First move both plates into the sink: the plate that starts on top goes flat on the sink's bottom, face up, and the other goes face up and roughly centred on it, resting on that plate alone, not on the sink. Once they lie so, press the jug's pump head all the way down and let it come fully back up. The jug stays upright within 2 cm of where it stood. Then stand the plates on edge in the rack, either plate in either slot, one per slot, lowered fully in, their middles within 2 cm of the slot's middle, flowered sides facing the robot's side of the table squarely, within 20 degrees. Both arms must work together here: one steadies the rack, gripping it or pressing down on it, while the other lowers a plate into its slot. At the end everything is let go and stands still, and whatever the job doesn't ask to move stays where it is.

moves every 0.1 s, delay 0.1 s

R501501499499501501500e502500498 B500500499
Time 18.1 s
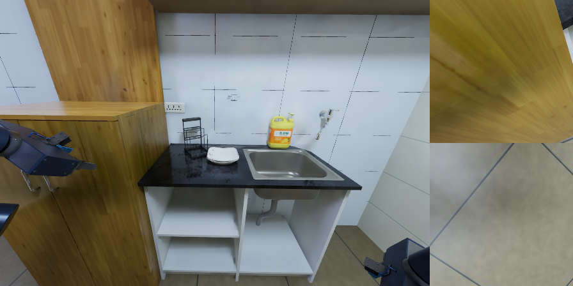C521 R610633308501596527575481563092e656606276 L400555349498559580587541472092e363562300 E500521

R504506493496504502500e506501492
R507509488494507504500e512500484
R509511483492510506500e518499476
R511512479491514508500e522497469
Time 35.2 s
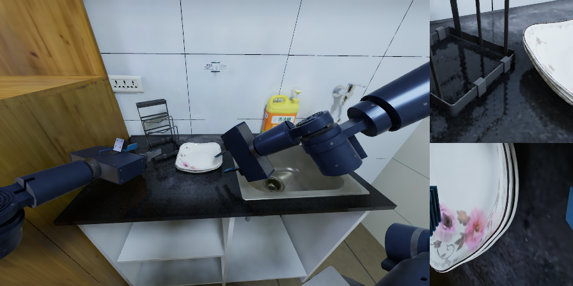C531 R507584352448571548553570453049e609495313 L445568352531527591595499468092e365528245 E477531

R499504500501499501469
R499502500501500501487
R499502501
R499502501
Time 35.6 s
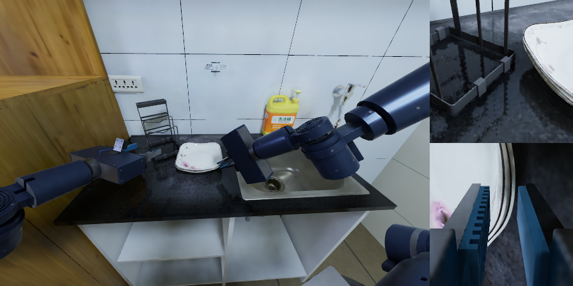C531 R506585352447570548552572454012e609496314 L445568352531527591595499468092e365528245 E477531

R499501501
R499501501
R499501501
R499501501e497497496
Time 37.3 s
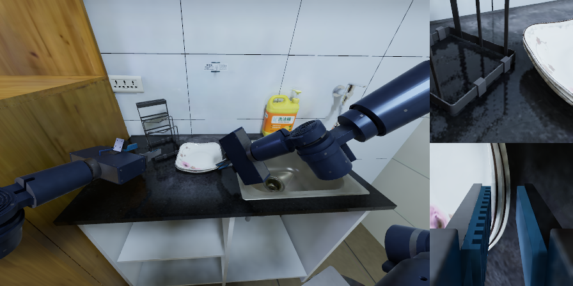C531 R505587353447570548552571453012e606497316 L445568352531527591595499468092e365528245 E477531

R500499500500500500488
hold
hold
hold
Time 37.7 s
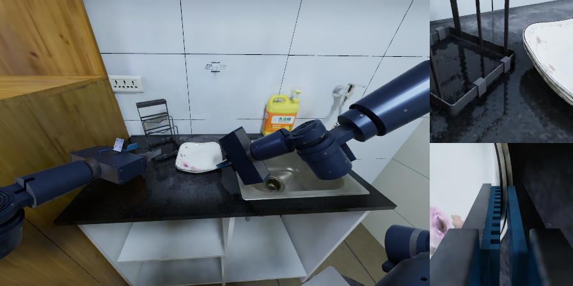C531 R505587353447570548552572453004e606497316 L445568352531527591595499468092e365528245 E477531

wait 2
R500498501503500503497
R500496501507500507497
R500496499508499508497
R500496499507499508497
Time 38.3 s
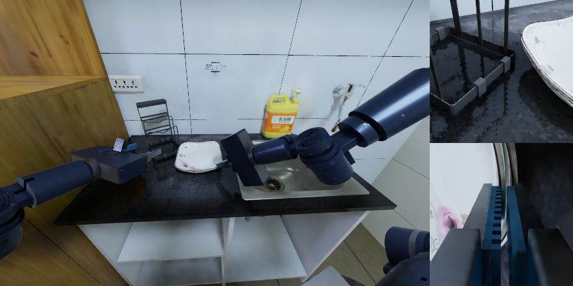C531 R505587354443563552547578458003e608500320 L445568352531527591595499468092e365528245 E477531

R500498500504499505497
hold
Re498497497
Re498496497
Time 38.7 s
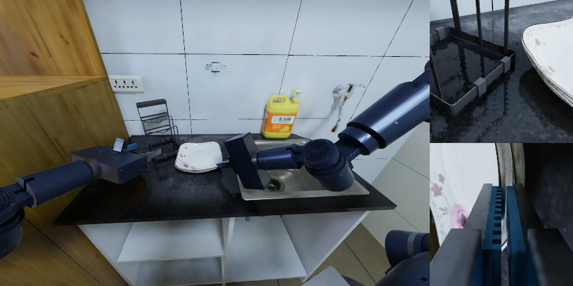C531 R505586354439557555542582462003e611505325 L445568352531527591595499468092e365528244 E477531

hold
R504499503500495500498
R507499507500490500498
R509499510500488500498
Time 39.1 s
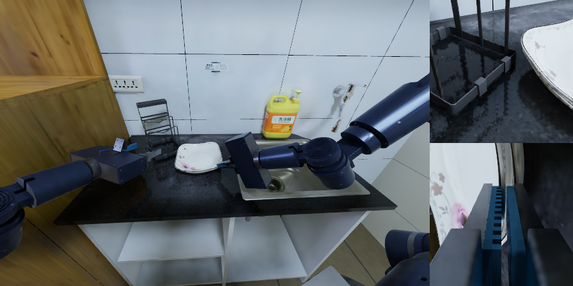C531 R506586354435557551545582465003e615506324 L445568352531527591595499468092e365528244 E477531

R508499509499488500498
R507499509499489501498
R506499508500490501498
R505500507500491500498
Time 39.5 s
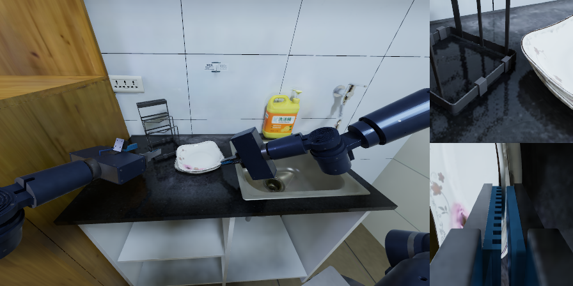C531 R509586358428557539551582474003e628511323 L445568352531527591595499468092e365528245 E477531

R505500507499491500498
R505499506499492500498
R503499504500495500498
R502499504500495500498
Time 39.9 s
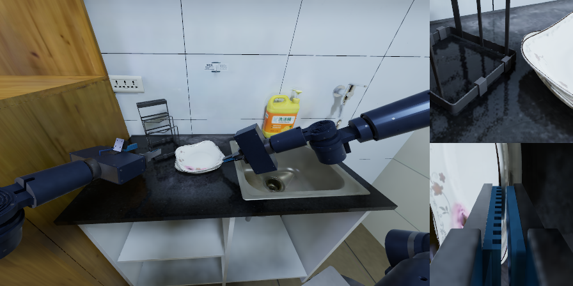C531 R510586361423557530553582480003e632513321 L445568352531527591595499468092e365528245 E477531

R503500504499495500498
R503500505500495500498
R502500504500495500498
R502500503499496499498
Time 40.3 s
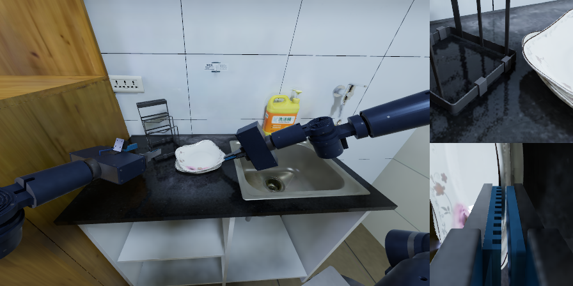C531 R511586363421557524555582484003e633514321 L445568352531527591595499468092e365528245 E477531

R502500503500496499498
R502499503500496500498
R502500502499497500498
R501500502500497500498
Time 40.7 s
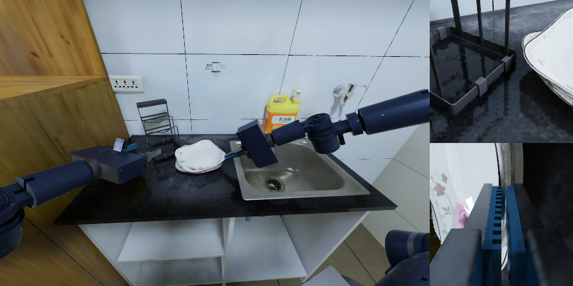C531 R512585365420557519556582487003e633514322 L445568352531527591595499468092e365528244 E477531

R501500502
R502501501499498500498
R502500502499497499498
R501500502
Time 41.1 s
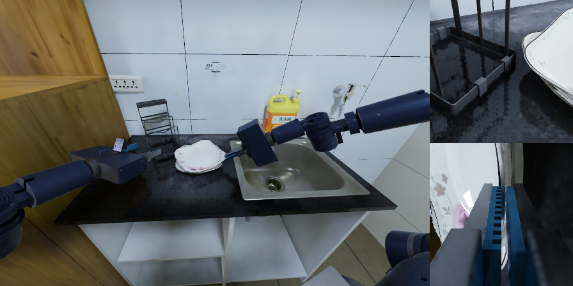C531 R513585366419557516556582489003e633515323 L445568352531527591595499468092e365528244 E477531

R501500501500498500498
R501500501500497500498
R501500501
R501500502500498500498
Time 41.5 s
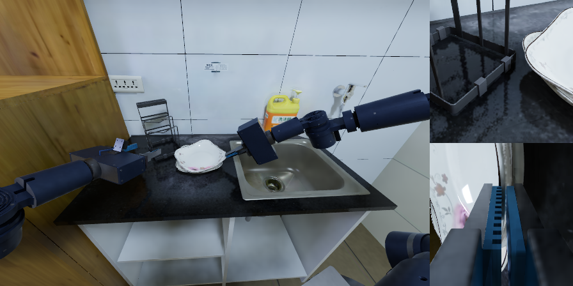C531 R513585367419557514556582491003e632515323 L445568352531527591595499468092e365528244 E477531

R502500502500497500498
hold
R501500501499498499498
hold
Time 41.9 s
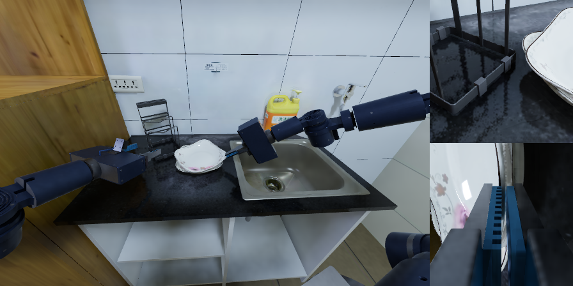C531 R513585368419557511556582493003e632516324 L445568352531527591595499468092e365528244 E477531

hold
hold
hold
hold
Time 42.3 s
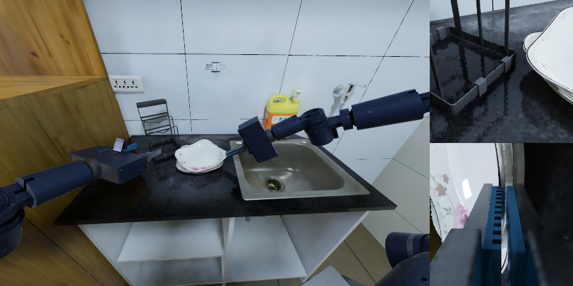C531 R513585368419557511557582493003e632516324 L445568352531527591595499468092e365528244 E477531

R500500499500500500514
R500500499500500500513
hold
hold
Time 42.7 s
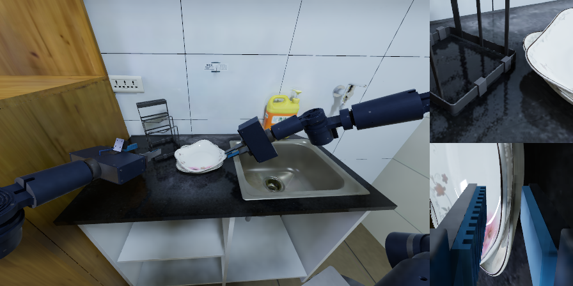C531 R513585368419557510557582493015e631515324 L445568352531527591595499468092e365528245 E477531

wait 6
R496503501500500499500e493498503
R487509503500500496500e479493508
R484510503499499495500e475492509
R492504501e487496504
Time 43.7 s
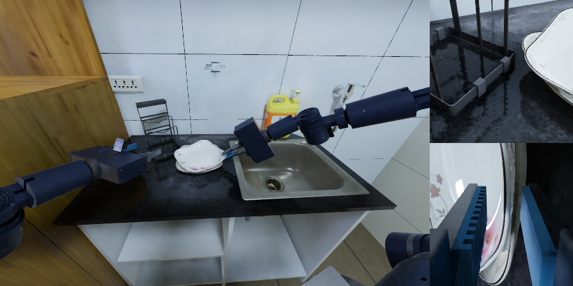C531 R510587368420560510560580494015e627514326 L445568352531527591595499468092e365528244 E477531

R498501500
hold
hold
hold
R500499500500500500484
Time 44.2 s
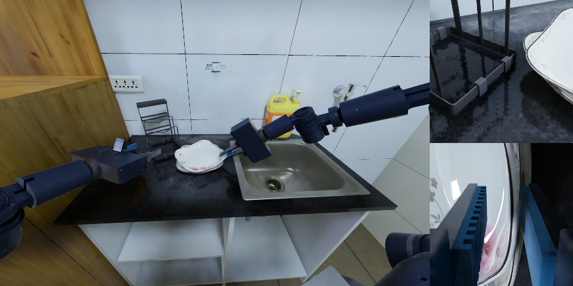C531 R508588369421561509561579494015e624513327 L445568352531527591595499468092e365528244 E477531

R500499500500500500484
R500499500500500500495
R500500500500500500495
R500500500500500500495
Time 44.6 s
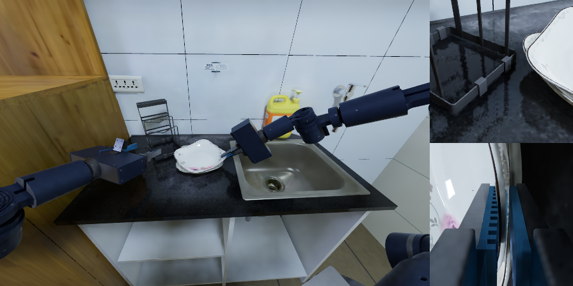C531 R509589369422562509561579493005e624513326 L445568352531527591595499468092e365528244 E477531

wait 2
R502489499
R504478499
R505464500
R507454500
